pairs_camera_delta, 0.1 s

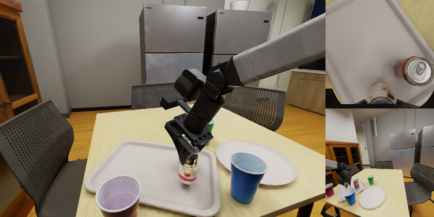R 77 140 457, -34 72 60, 71 -22 67, 53. Camera 385, 0 -95 -32

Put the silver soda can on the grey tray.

position x=-3 y=+15 z=+3 rotation rx=+0.0 ry=-0.5 rz=-1.1 grip=-41
